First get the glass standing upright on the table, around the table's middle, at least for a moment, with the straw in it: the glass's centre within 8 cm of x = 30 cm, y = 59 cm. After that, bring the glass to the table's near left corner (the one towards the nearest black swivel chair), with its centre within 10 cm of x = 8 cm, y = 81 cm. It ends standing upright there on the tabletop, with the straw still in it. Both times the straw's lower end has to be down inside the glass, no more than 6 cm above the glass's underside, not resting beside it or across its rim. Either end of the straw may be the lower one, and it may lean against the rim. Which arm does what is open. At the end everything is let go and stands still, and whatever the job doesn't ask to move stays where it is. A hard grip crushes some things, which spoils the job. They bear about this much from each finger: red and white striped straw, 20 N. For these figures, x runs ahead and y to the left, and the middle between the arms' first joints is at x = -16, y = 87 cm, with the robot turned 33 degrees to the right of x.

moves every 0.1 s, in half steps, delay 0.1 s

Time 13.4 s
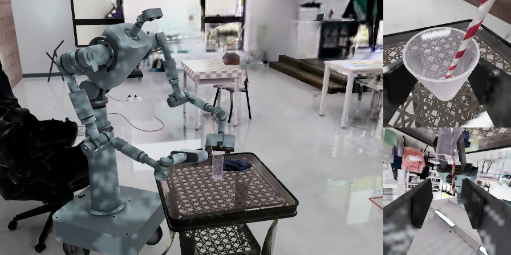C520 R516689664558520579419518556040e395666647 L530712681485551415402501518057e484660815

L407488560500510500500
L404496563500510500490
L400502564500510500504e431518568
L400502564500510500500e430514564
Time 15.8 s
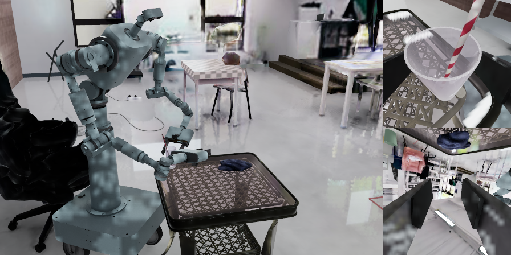C520 R516689664558520579419518556040e395666647 L467720722466552421408500540088e449661857

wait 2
L511494526
L523486551
L532484576
L537480591
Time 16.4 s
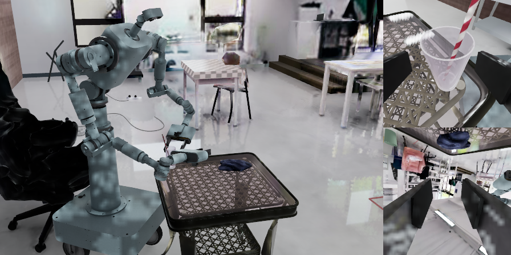C520 R516689664558520579419518556040e395666647 L472716730466551421408501540088e450657863

L535484579
L526488561
L514494531
L502500506
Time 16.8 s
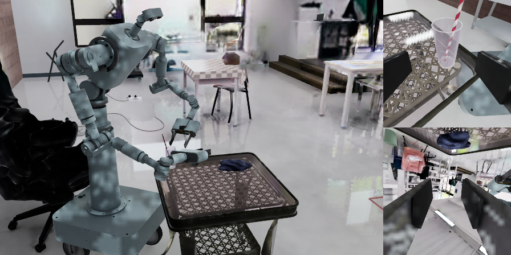C520 R516689664558520579419518556040e395666647 L478714744466551421408501540088e452651872

hold
hold
hold
hold
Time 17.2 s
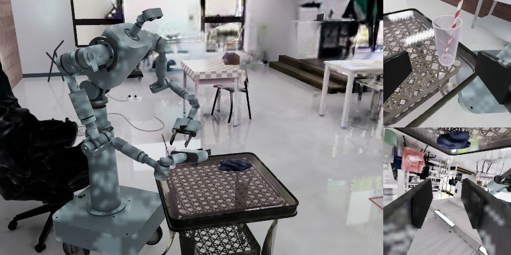C520 R516689664558520579419518556040e395666647 L478714744466552421408501540088e453651873

hold
hold
hold
hold
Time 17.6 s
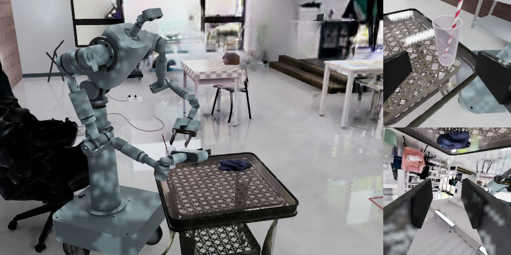C520 R516689664558520579419518556040e395666647 L478714744466552421408501540088e453651873

hold
hold
hold
hold
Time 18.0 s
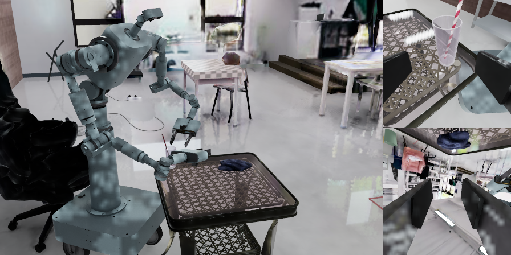C520 R516689664558520579419518556040e395666647 L478714744466552421408501540088e453651873

done
